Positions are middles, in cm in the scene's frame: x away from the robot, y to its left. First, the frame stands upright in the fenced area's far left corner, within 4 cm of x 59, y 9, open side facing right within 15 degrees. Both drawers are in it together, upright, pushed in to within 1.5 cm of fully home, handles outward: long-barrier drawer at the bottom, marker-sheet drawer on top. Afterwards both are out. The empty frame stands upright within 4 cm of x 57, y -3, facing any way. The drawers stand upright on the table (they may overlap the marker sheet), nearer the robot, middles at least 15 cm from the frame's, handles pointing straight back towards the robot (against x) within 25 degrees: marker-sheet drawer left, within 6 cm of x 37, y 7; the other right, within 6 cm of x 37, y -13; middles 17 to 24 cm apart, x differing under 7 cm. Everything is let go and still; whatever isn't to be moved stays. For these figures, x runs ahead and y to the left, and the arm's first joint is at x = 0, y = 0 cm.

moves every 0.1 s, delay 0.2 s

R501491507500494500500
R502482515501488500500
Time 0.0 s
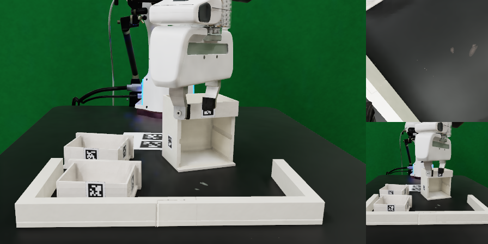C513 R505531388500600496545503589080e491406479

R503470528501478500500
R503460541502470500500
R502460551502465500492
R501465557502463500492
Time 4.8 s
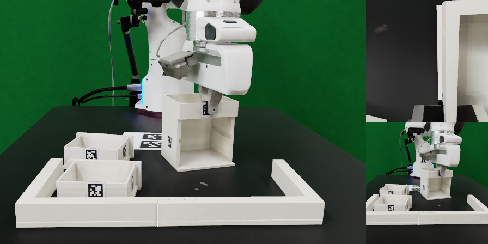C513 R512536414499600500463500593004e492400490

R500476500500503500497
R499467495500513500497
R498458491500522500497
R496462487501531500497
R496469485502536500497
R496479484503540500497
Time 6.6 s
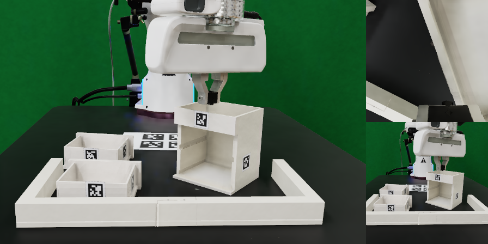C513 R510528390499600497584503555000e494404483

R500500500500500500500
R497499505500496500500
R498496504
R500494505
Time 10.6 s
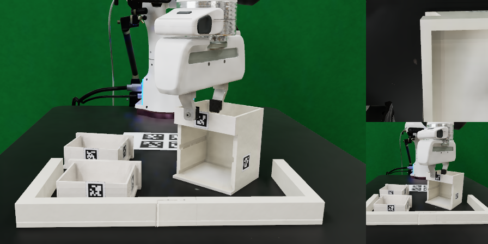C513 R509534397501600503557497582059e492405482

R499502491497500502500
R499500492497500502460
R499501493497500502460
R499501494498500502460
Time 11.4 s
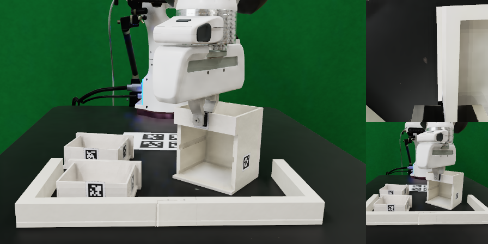C513 R508536394500600500557500582004e492407479

hold
R500488500500502500497
R500474500500503500497
R501466495500514500497
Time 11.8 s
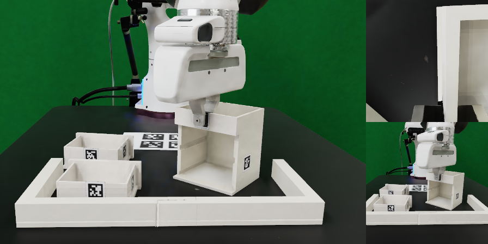C513 R509536394500600500558500582004e492407479

R502459492501524500497
R503464490502533500497
R505473488502539499497
R509482488502542498497
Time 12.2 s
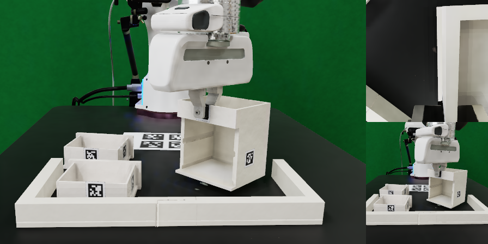C513 R509532391499600498569502572004e493406480

R512489487503543498497
R516494486503542498497
R519496485503541497497
R515497489503528497497
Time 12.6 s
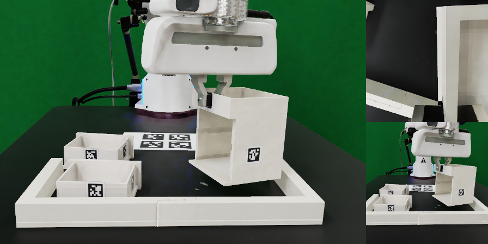C513 R511528385498600497594503533004e496406480

R509496495504517497497
R504495499504508498497
R501493501504504498497
R501492503504502498497
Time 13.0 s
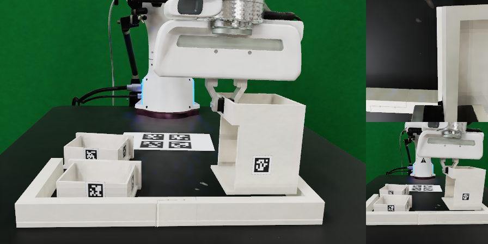C513 R515529382498600497599502512004e498408477

R501491503504502498497
R502492503503501498497
R501493503
R500495503
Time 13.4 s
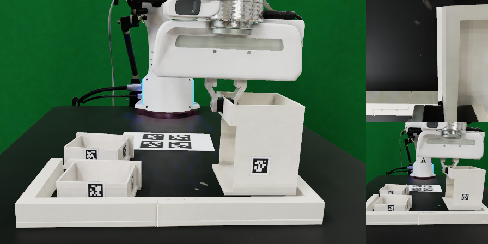C513 R515528382499600499600501509004e498409477

R500496504
R499497503
R499498503
R499499503
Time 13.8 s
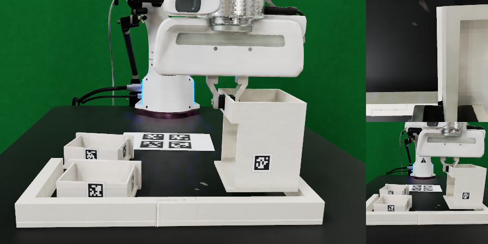C513 R515527382500600500600500508004e498408477

R499500503
R499501503
R499501503
hold
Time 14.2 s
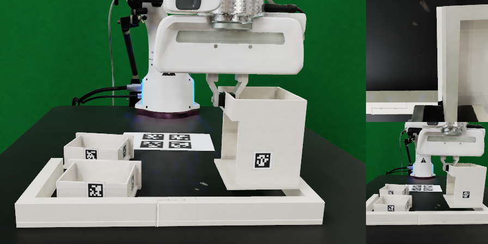C513 R515527382500600500600500509004e498408478

hold
hold
hold
hold
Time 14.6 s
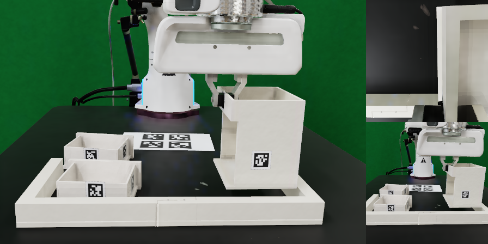C513 R515527383500600501600500509004e498408478

R501512498498501500497
R503524498
R504532498
R505537497
R506530495
R506521493
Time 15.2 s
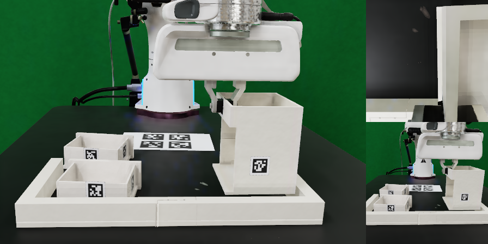C513 R515530384500600500600500509004e498409477

R506513493
R505507492
R505506492
R505506492
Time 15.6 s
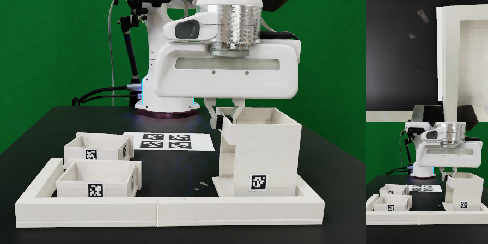C513 R515535385500600500600500509004e499411475

R504506493499502500540
R503506494499501500540
R502505495500501500536
R500504498500501501516
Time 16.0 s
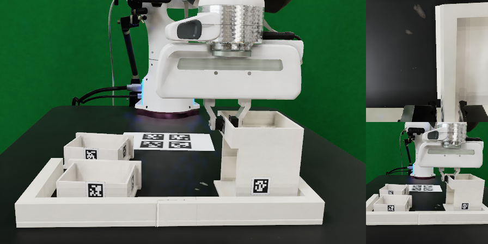C513 R516536384500600499600500509024e499411474

R500503499
hold
hold
R498499501
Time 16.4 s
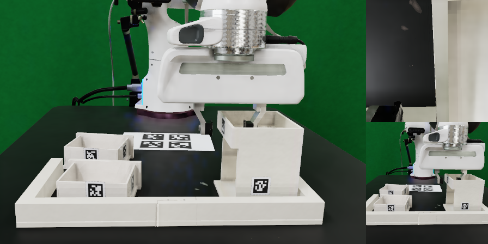C513 R517537383500600499600500507049e499412473

R497488501
R498477501
R495461503
R492447507
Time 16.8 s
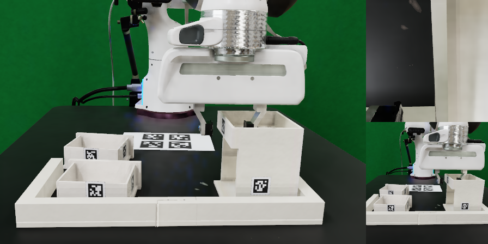C513 R517536382500600498600500507049e499412474

R489445512
R487449515
R489465516503498501500
R492481516503498500500
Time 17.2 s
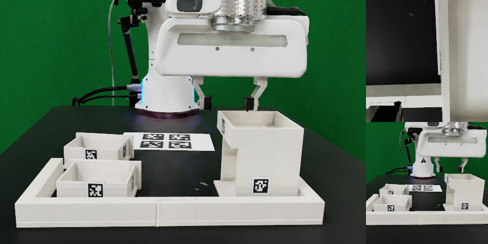C513 R516526380500600496600500506049e498408477

R494492516503497500500
R495497515503497500500
R495497514503497500500
R495496512503497500500
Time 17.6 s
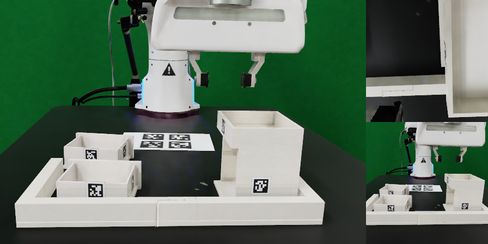C513 R515520381500600496600500506049e497405481

R496494511
R497494508
R500495505
R501498503
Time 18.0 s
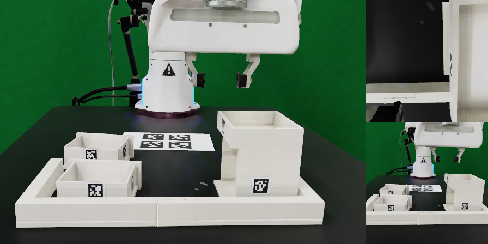C513 R513520383500600499600500508049e497405482

R502500501
R502502499
R501502498
R500502498
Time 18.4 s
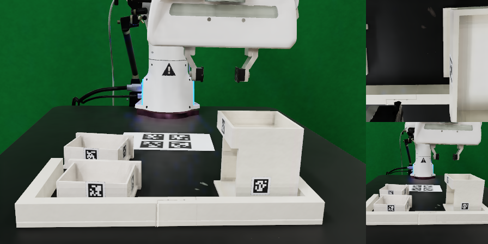C513 R513518385500600499600500509049e496404484

R500502498
R500502498
R501502498
R501502498
R501502498
R489504502498502500500
R477507505496502500500
R459512512492503500500
R445515517489504500500
R438521523488504500500
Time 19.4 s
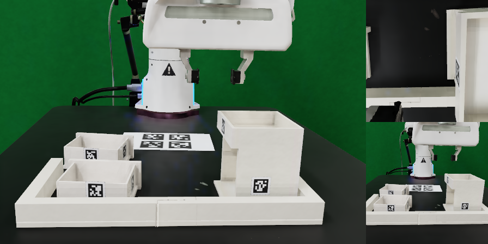C513 R510520385500600499600500507049e495404484

R437524526488503500500
R443532526488503500500
R448538524489503500500
R453544520489503500500
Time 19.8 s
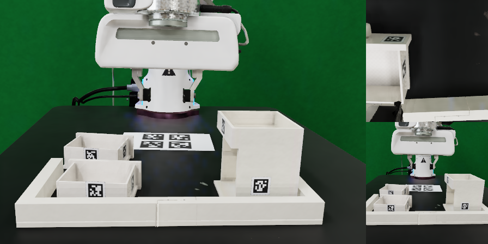C513 R492528389500599489600500503049e491404483

R456549516490503500500
R464544511491502500500
R471538508493501500500
R483524503494501500500
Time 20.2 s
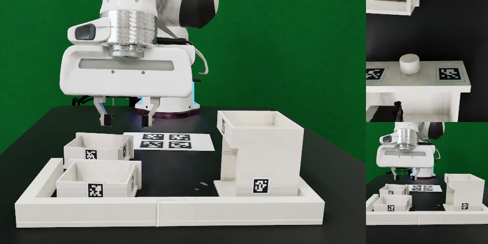C513 R478540396500598481600500500049e486406480

R492512499496500500500
R498503497496500501500
R501498496497500501500
R501497495497500501500
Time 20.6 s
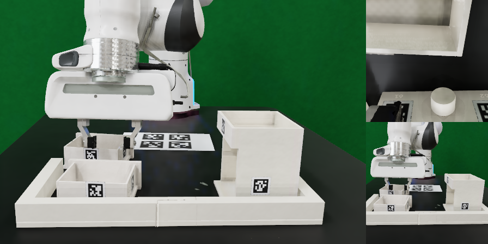C513 R472548398500598478600499499049e480411474

R500497496497500501500
R500498497
hold
hold
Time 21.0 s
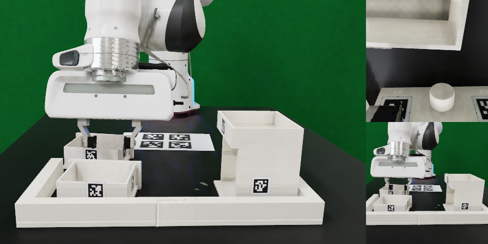C513 R472548397500597476600500499049e480411474

hold
hold
R499501502
R499501502
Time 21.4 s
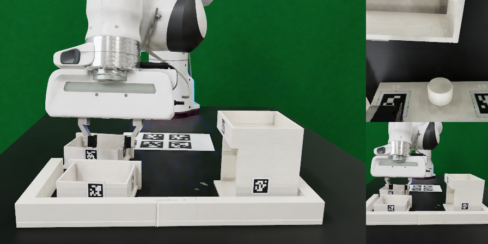C513 R472548397500597475600500499050e481411474

R499501501
hold
hold
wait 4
R500508497
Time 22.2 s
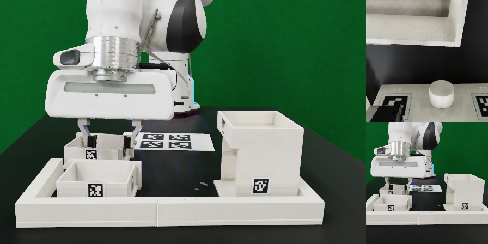C513 R472548397500597475600500499050e480412473

R499517494
R499523491
R499527488
R499527486
R499526485
R499518487500500500495
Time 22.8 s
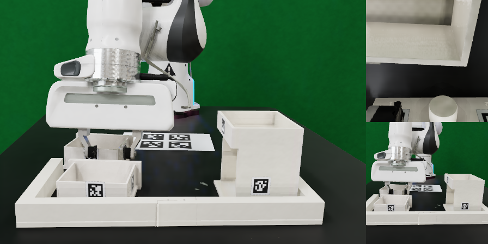C513 R472553397499597476600500499050e480415470

R499511489500500500495
R499505491500500500494
R500501493500500500494
R500500494500500499494
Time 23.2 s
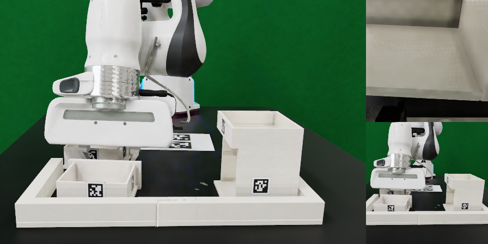C513 R472559395499597476600501499045e480419466

R500500495500500499494
R500500497500500499494
R500501498501500499494
R500501499501500499494
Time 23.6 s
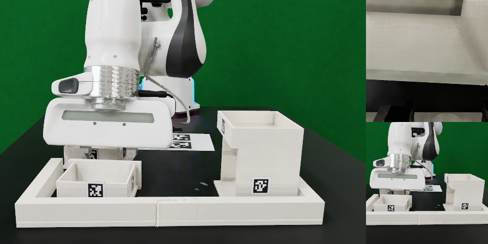C513 R471558394499597475600501499037e480419465

R501501500501500499494
R501501501501500499494
R501500501501500499494
R501500501501500499494
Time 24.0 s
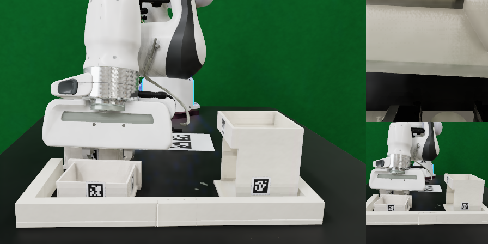C513 R471559393499597475600501499028e480420465

R501499500501500500494
R501499500500500500494
R501499500500500500494
R501499501500500500494
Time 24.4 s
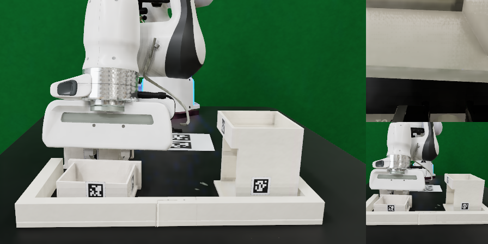C513 R471559393500597476600500499020e479420465

R501499501500500500495
R500499501500500500495
R501485501500498500507
R501472501
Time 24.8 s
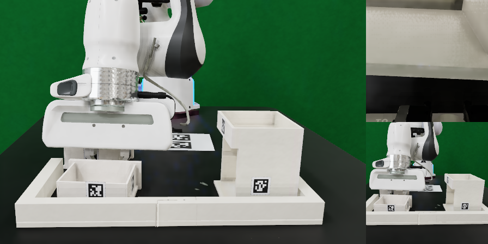C513 R471559393500597476600500499019e479420465

R503464500500488500500
R504459500500479500500
R506468502500469500500
R505479504500463501500
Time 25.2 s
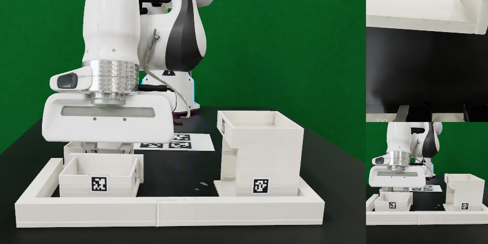C513 R473555392502597476600500505019e478418467

R505490505500459501500
R506497505500458501500
R508499502499457501500
R509501498499457501500
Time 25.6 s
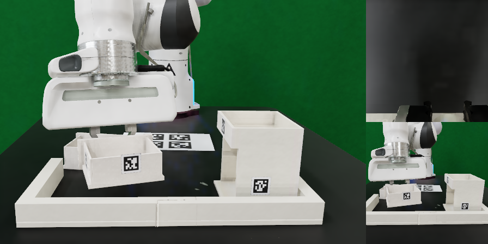C513 R475549391510597479592499540019e471414473

R510503495499457500500
R510505493499457500500
R510506491499457500500
R509507490499457500500
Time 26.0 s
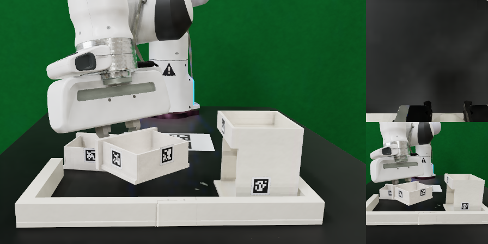C513 R478548392518597485566499575019e463415475

R513513485499459499500
R516519479499462499500
R518525475499470499500
R519529473499477499500
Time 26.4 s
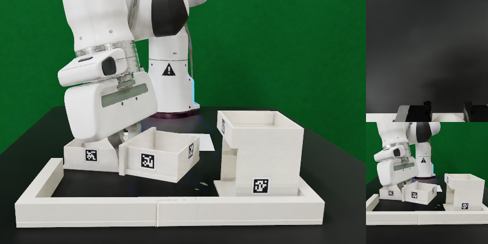C513 R482549390523597495524499597019e457420473

R514524479499486500500
R509518485499492500500
R502511491499496501500
R498507495
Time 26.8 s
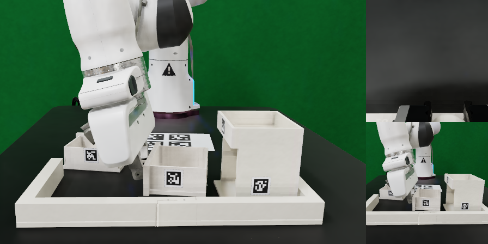C513 R487555386525597499507499600019e455426469

R497504496
R497504497
R498504498
R499504499
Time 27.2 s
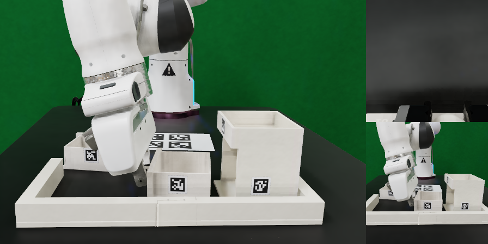C513 R487556384525597499504500600019e455428467

R501503499
hold
hold
hold
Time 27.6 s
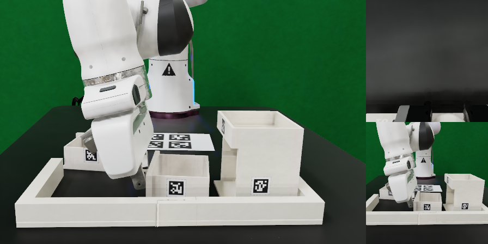C513 R487557384524597499503500600019e455428467

hold
hold
hold
R506500502500501500509
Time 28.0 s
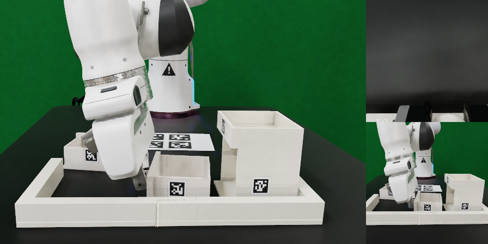C513 R487557384524597499503500600019e455429467

R513501503
R517502503
R518502504
R515502504
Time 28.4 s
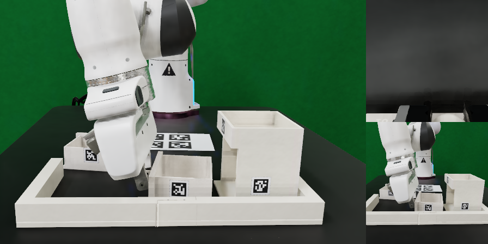C513 R488557384524597499504500600019e456429466

R511501503
R506501503
R503501504
R502501506
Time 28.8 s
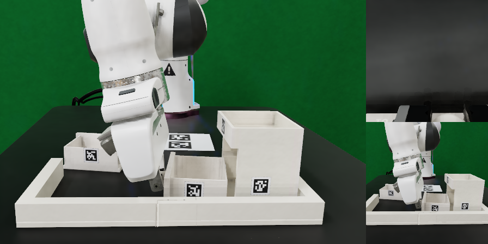C513 R493557384524597500504499600019e458429465

R502501509
R502501509
R501500510
R501499508
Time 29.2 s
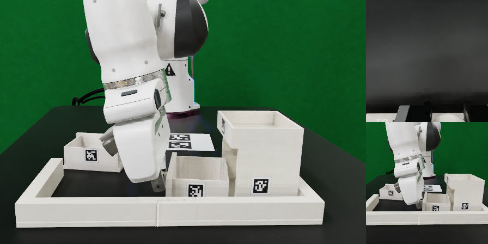C513 R493558385524597501504498600019e458429465

R501498507
R503498505498499500500
R505498503498497500500
R508498500498494500500
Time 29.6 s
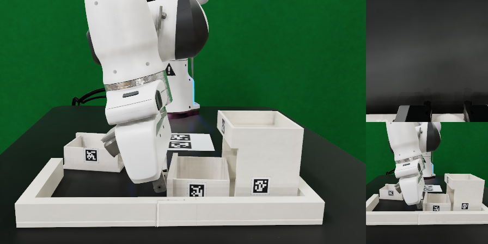C513 R494558385524597501504498600019e458429465

R510497498498492500500
R512497495498490499500
R512498493499489499500
R510498493499490499500
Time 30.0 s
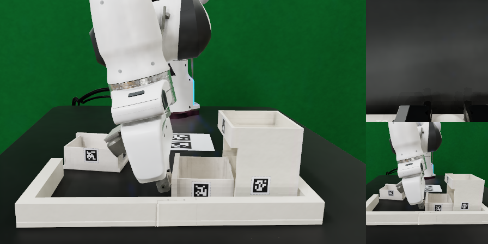C513 R495558385523597501500499600019e459429465

R510499495500493498500
R511500496500495498500
R509500498500496498500
R510499499500497498500
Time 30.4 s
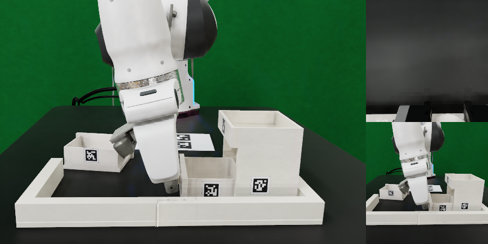C513 R498558383522597501494500600019e460429464

R511499499500497498500
R509499499500497498500
R507499499
R505499499
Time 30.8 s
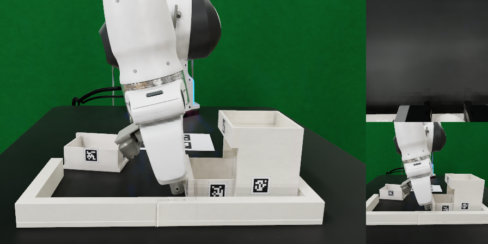C513 R500558383523597501493500600019e461430463

R504499500
R504499500
R503499500
hold
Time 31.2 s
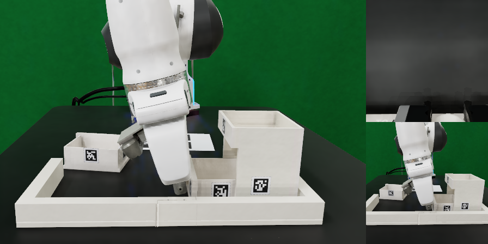C513 R501558383523597501492501600019e461430463

hold
hold
hold
hold
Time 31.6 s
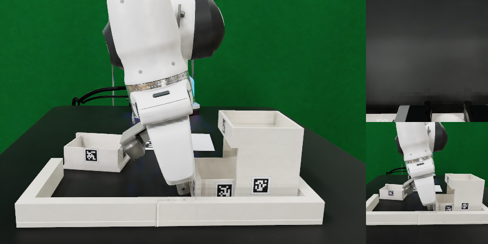C513 R501558383524597502490501600019e461430463

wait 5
R505500502500502500500
R510500503501503499500
R517500503501503499500
R523500503500503500500
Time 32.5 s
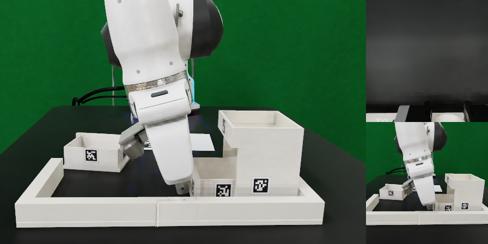C513 R501558383524597502490501600019e460430463

R527500503
R528500503
R527500503
R524500502499503501500
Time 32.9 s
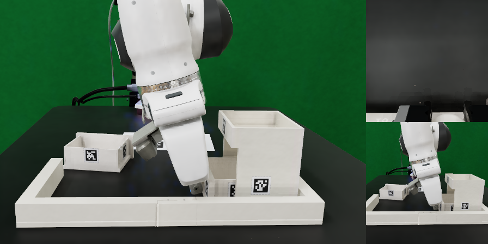C513 R508558384525597503490499600019e463431462

R516500501498503501500
R508500500498503501500
R502500499498503500500
R500500499498503500500
